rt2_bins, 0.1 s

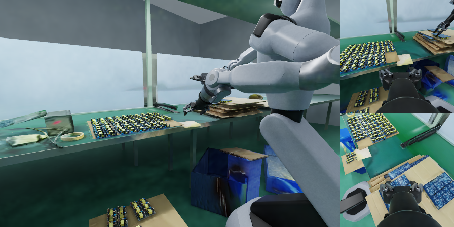R 561 -144 114, 23 34 -91, 85 -53 1, 90. L 297 321 90, 78 -23 -58, -27 -96 1, 90. Camera -366 862 259, 84 -51 -19, -52 -85 0

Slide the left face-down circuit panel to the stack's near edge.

0 119 126 128 127 128 126 0 128 128 128 128 128 128 0
